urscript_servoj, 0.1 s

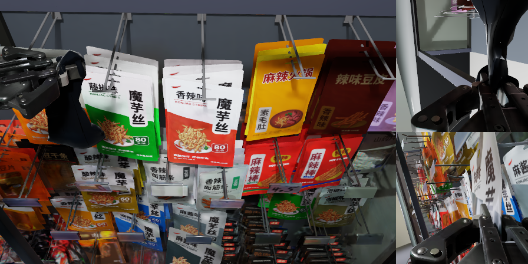R joints 107 -93 -152 -124 55 112 8, 380 -66 63, 49 79 38, 87 -38 -32, 8. L joints -34 -58 21 -111 -41 117 47, 291 151 985, 47 -88 -10, 88 47 1, 10. Camera -119 -14 1326, 65 -2 -76, -1 -100 2
servoj([1.8588, -1.6251, -2.6505, -2.1592, 0.9659, 1.9616, 0.1377]) # right
rq_move(233) # right
servoj([-0.5931, -1.0175, 0.3662, -1.9403, -0.7085, 2.0442, 0.8172]) # left
rq_move(226) # left

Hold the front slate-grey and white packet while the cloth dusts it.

servoj([1.8452, -1.5690, -2.6413, -2.1918, 0.9572, 1.9450, 0.1422]) # right
rq_move(234) # right
rq_move(255) # left
